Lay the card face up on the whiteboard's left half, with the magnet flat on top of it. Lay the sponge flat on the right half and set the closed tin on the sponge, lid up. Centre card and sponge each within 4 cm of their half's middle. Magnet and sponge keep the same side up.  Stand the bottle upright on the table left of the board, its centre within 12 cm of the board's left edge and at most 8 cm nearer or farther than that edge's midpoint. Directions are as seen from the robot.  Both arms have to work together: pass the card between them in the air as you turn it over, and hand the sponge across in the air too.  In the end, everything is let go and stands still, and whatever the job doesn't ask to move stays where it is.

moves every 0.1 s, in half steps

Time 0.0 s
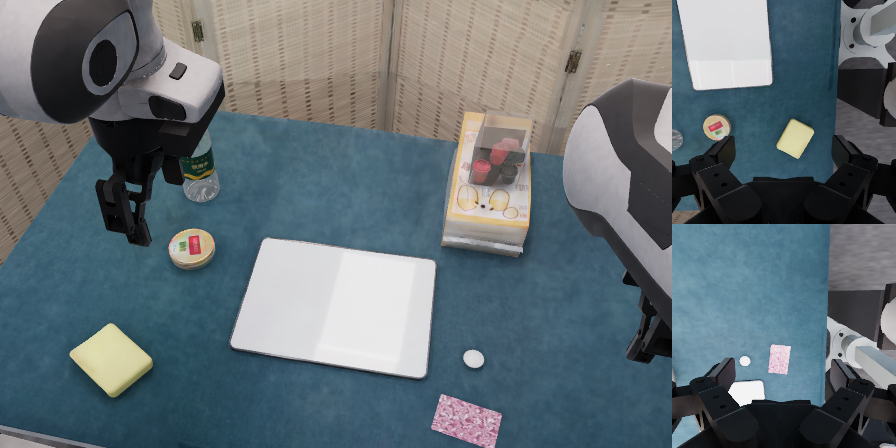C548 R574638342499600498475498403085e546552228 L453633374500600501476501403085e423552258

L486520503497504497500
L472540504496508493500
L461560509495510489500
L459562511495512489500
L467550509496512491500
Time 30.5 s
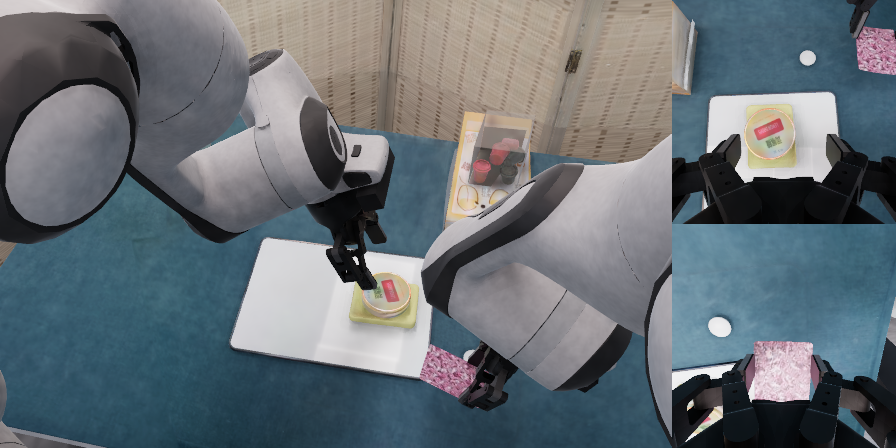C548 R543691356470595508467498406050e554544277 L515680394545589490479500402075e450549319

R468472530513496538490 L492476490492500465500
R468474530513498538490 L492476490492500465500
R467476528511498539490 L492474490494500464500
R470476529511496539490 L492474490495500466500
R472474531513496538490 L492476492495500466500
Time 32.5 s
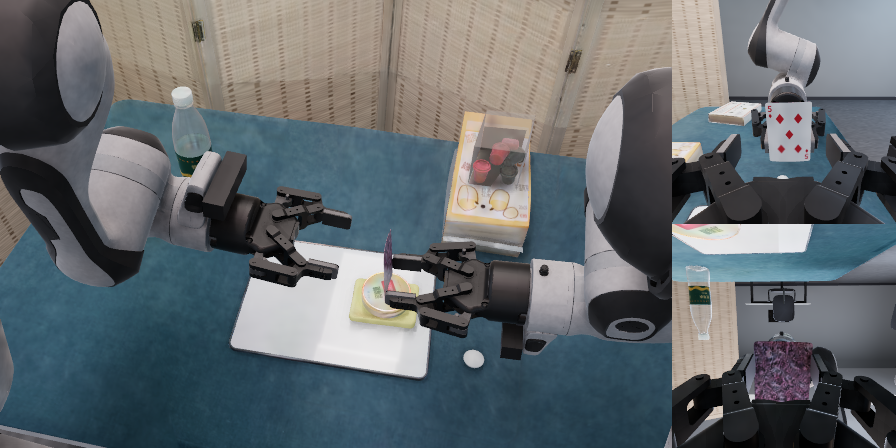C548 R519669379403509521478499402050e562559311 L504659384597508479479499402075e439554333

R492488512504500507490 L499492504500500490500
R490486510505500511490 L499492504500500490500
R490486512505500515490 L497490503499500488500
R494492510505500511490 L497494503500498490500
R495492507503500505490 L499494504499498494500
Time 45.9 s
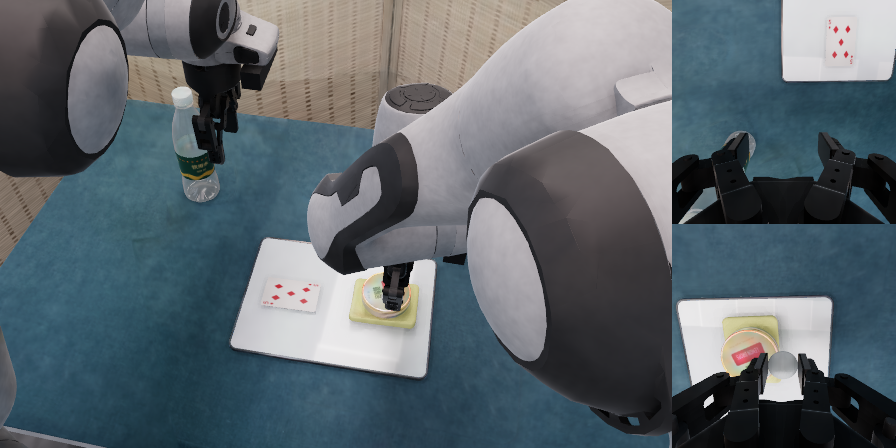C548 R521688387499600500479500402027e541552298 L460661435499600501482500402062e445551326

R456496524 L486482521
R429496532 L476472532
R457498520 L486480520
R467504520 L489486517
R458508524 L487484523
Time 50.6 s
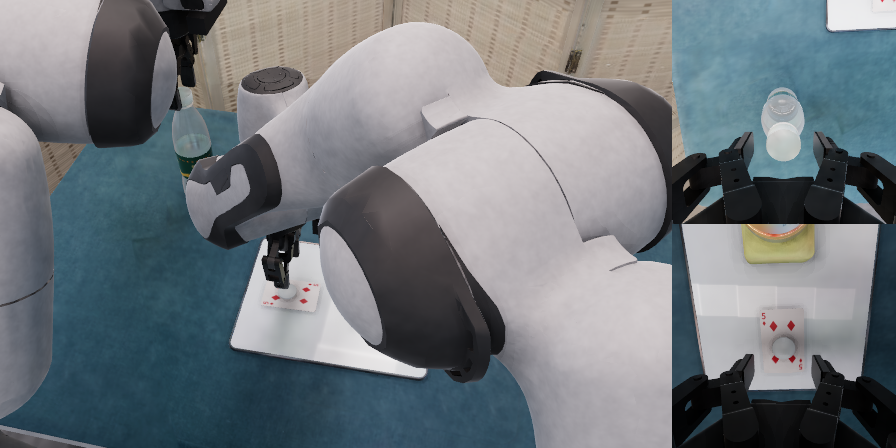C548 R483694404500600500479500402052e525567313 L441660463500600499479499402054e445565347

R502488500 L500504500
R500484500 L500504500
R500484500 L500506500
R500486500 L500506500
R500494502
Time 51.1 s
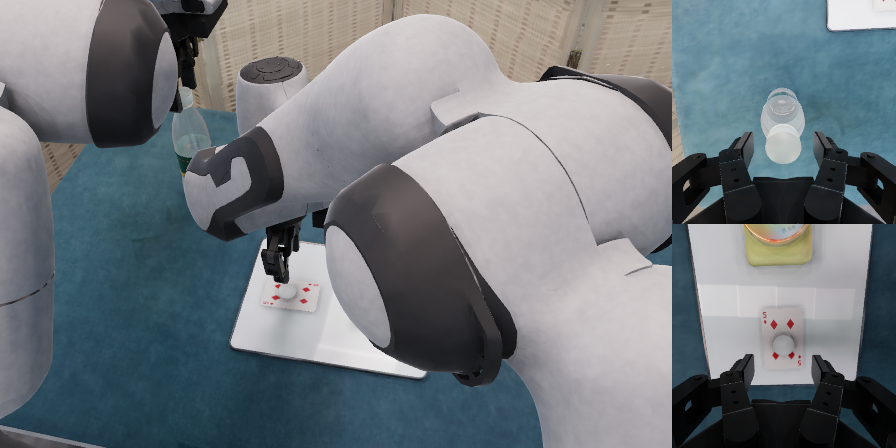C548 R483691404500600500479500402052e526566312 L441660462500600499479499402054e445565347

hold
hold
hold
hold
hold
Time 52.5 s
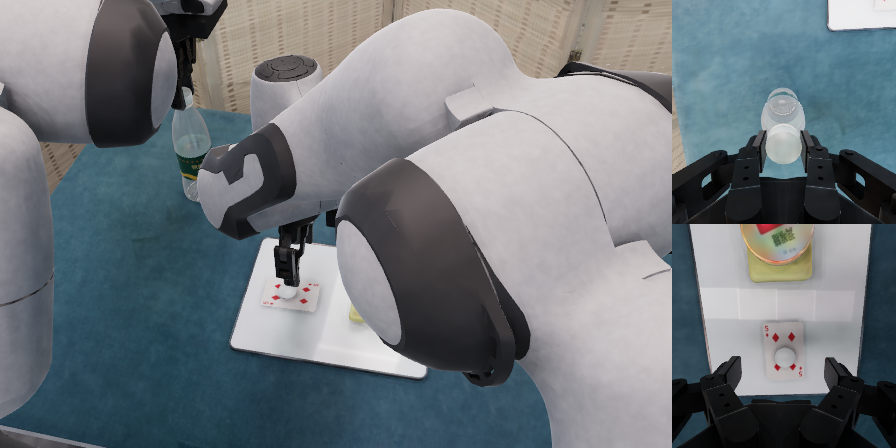C548 R489690403500600500478500402079e528564311 L441661463500600500479500402029e445565347

R548490487500498500510 L500502500500500500470
R554490486 L500502500500500500471
R560488485 L500486500500500500472
R562488482 L500470500500500500472
R560488485 L502452489
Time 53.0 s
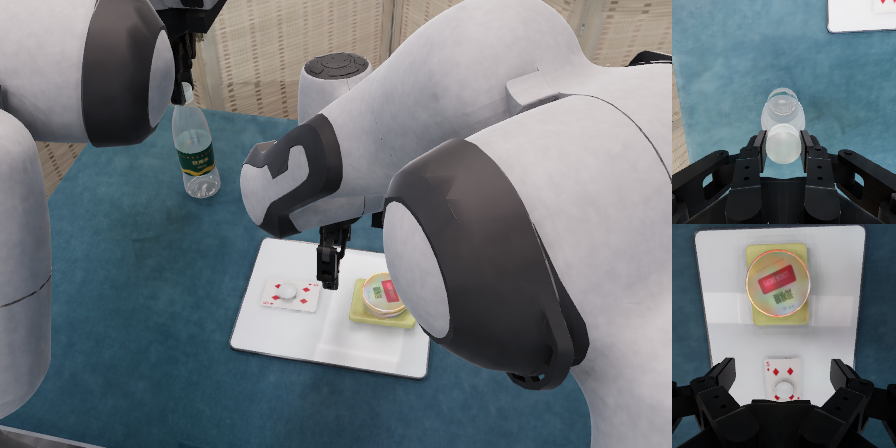C548 R503687400501600500479500402085e534559307 L441657462501600500479500402029e445563346

R562488484 L499444478
R560488485 L502456454
R558490483 L505468438
R536494488 L503486448
R531494491 L501494451
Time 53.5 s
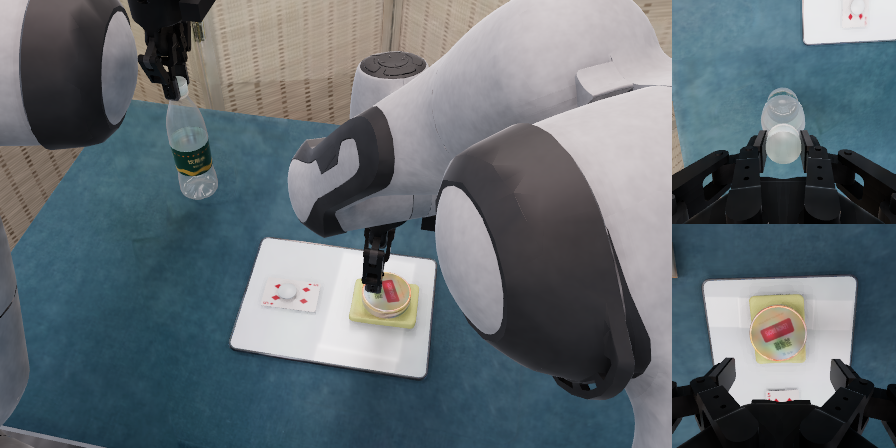C548 R516685397500600500479500402085e539555303 L442648451501600499479500402029e442555334

R531492491 L502502442
R544492488 L508502425
R546490488 L508498425
R541492489 L503500430
R539492489 L503502430
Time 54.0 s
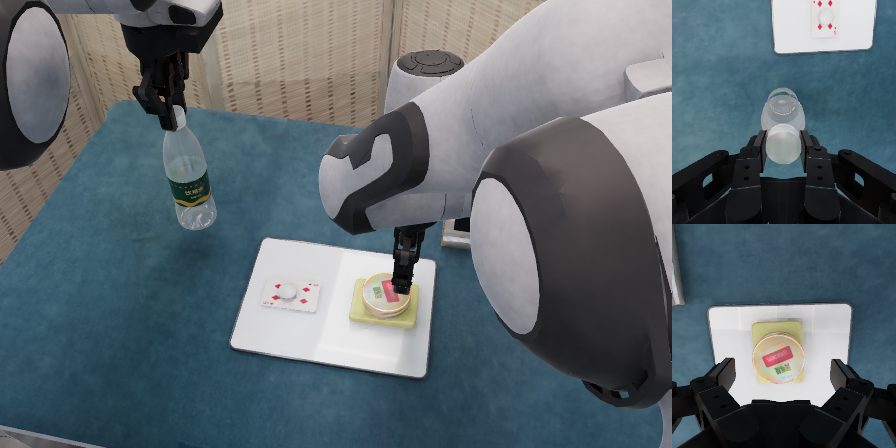C548 R527683395500600500479500402085e543553300 L444649434501600499479499402029e437548320

R543492489 L505502429
R543492489 L506500427
R541492489 L505502431
R543492489 L505512438
R543492489 L503520448
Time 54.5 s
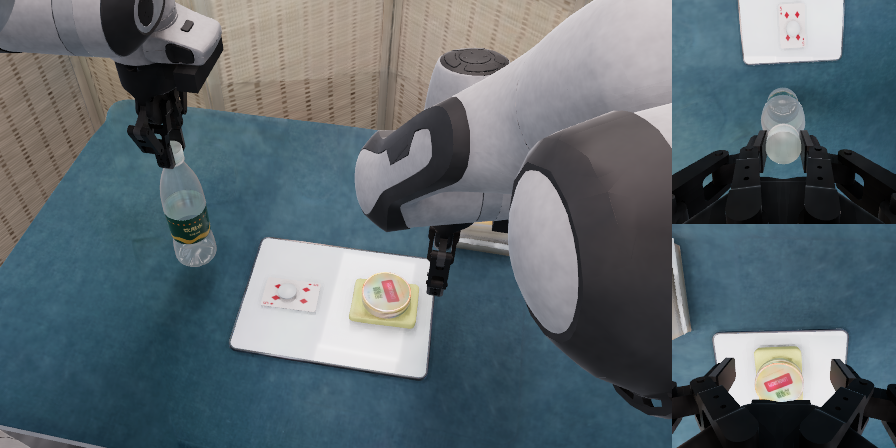C548 R537681392500600500479500402085e547551297 L446650416501600499479499402029e431544306

R536494488 L502522463
R528494490 L502522479
R523496491 L500520490
R521496495 L499522494
R517496494 L499520496
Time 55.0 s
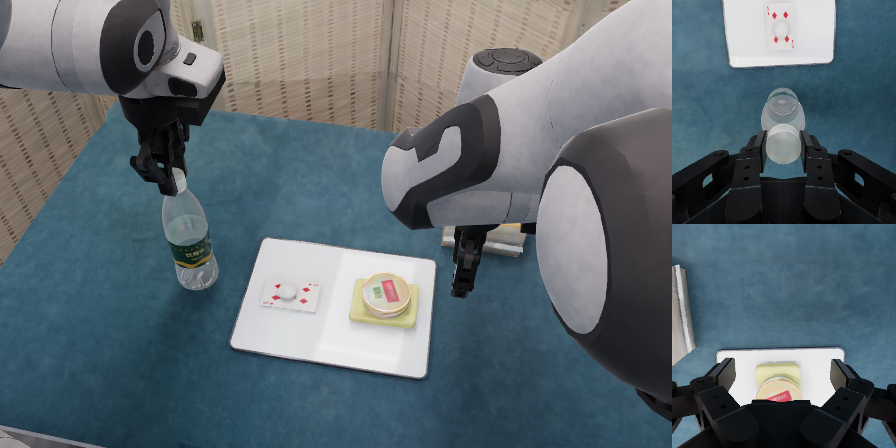C548 R544680391500600500479500402085e549550295 L447656411501600499479500402029e430544303

R509498496 L498512500
R509498494 L498508502
R511498495 L497510503
R515496495 L498514502
R515496495 L498516502
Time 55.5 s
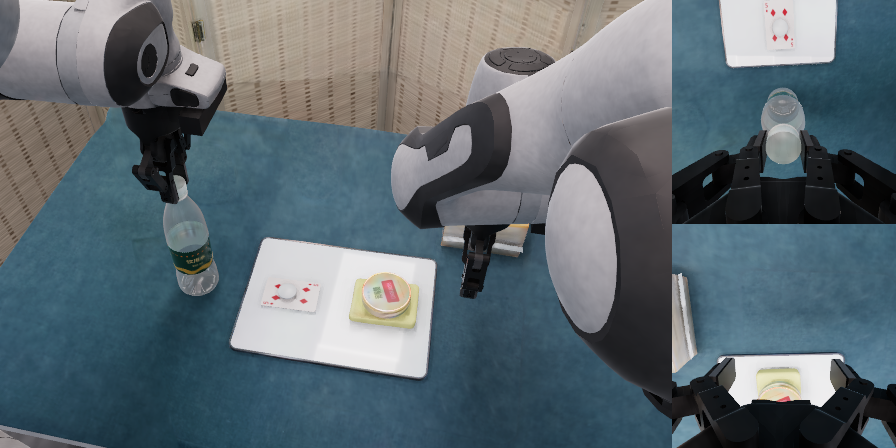C548 R547680390500600500479500402085e550549294 L447659410500600500479500402029e430544304

R513496493 L499510504
R507498494 L499504504
L499500504
hold
hold
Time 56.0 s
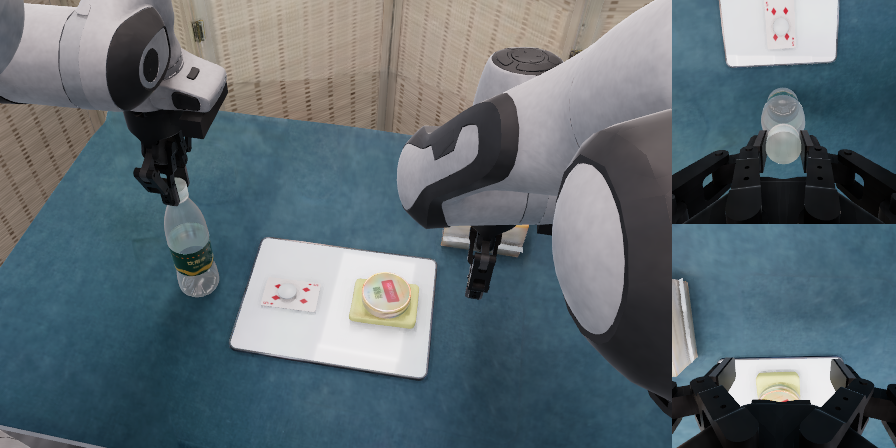C548 R548679390500600500479500402085e550549293 L447660411500600500479500402029e431544305

hold
hold
hold
hold
L500500500500500500540
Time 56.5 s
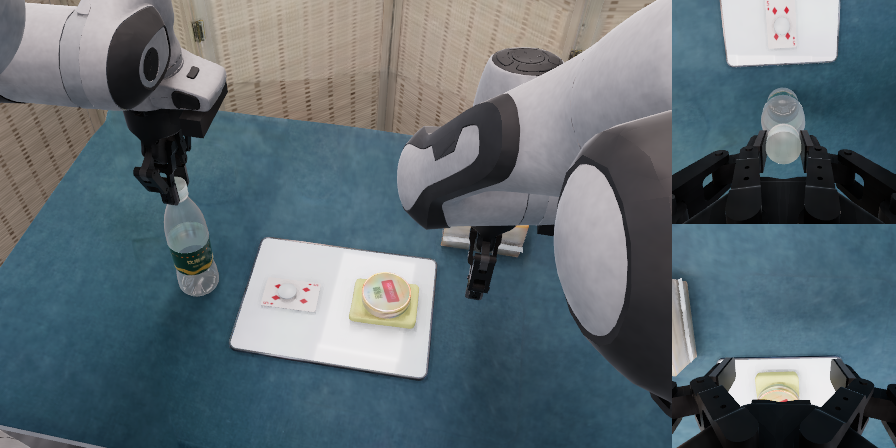C548 R548679390500600500479500402085e550549293 L446660411500600500479500402029e431544305

L500500498500500500540
L500498500500500500540
L500498500500500500540
L500484500500500500538
L500472498500500500528
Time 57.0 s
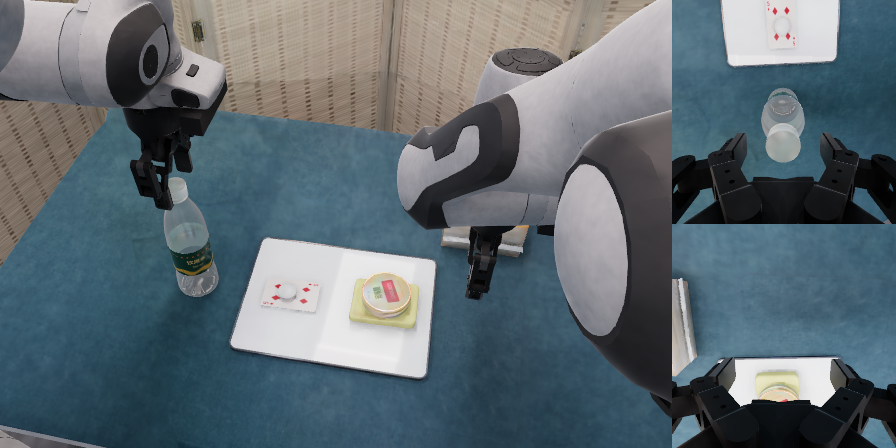C548 R548679390500600500479500402085e550549293 L447659411501600500479500402070e430544305

L500446498500500502519
L499430496500500502510
L500428498
L498434498
L498468498
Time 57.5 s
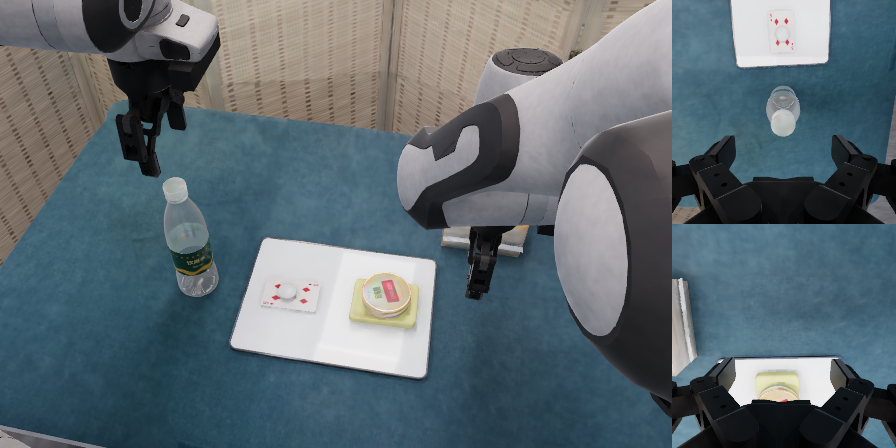C548 R548679390500600500479500402085e550549293 L447643411501600500479500402085e428544298

L500490498
L500506498
hold
hold
hold
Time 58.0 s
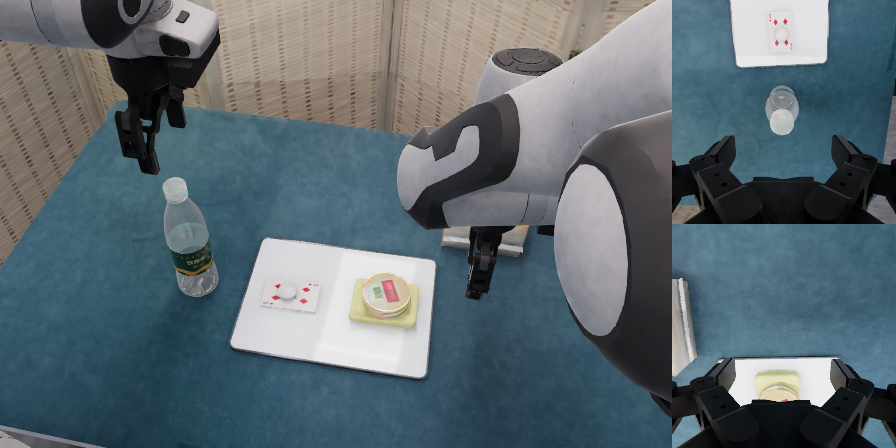C548 R548679390500600500479500402085e550549293 L447643411500600500479500402085e427544298

hold
hold
hold
hold
hold
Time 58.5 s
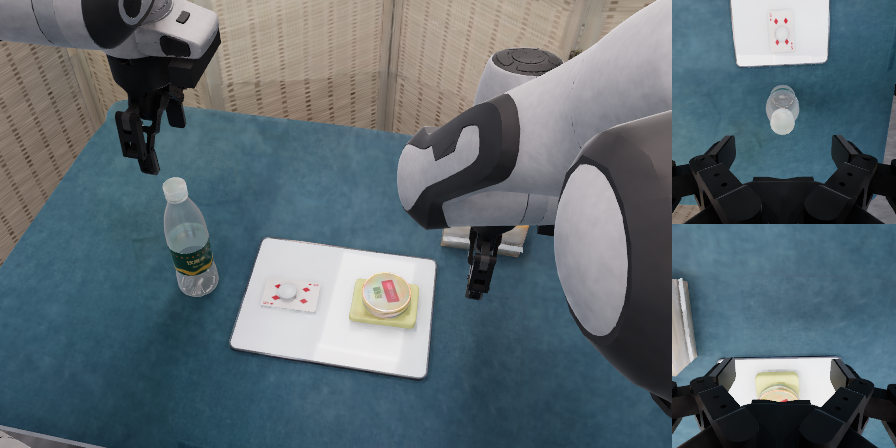C548 R548679390500600500479500402085e550549293 L446643411500600500479500402085e427544298

hold
hold
hold
hold
hold
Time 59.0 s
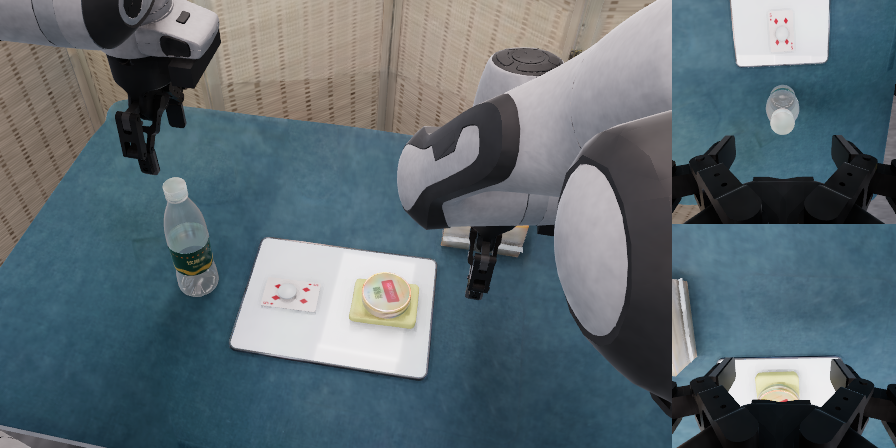C548 R548679390500600500479500402085e550549293 L446643411500600500479500402085e427544298

hold
hold
hold
hold
hold
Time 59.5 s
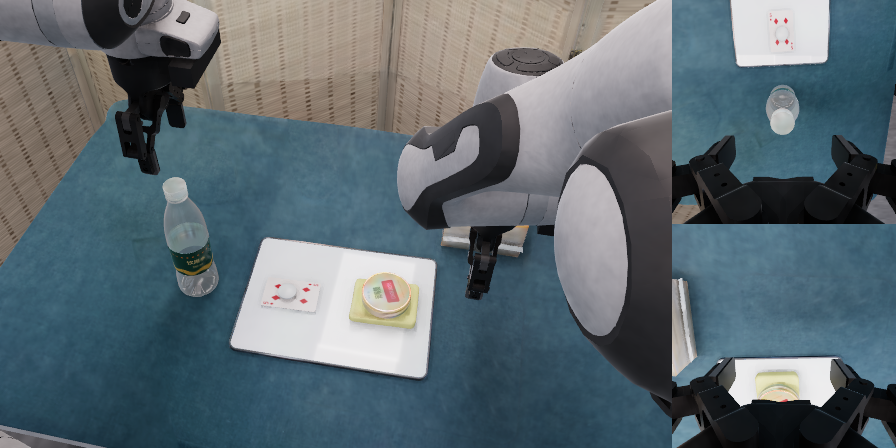C548 R548679390500600500479500402085e550549293 L446643411500600500479500402085e427544298

done
